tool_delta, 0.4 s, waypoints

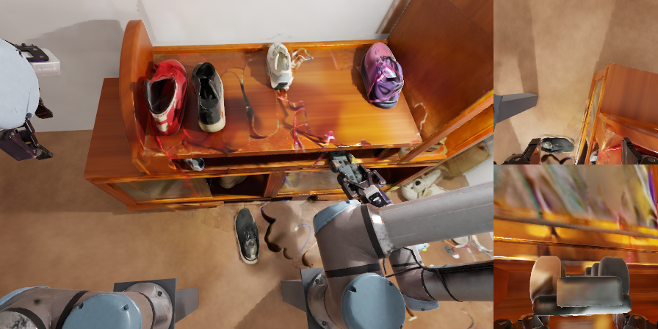R 401 845 363, -37 22 91, -93 0 -38, 72. L -372 429 250, -4 100 -1, -28 0 96, 87. Camera 1420, 2 91 41, 100 -2 0

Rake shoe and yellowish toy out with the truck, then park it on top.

R498496504503499500460 L500500500500500500501
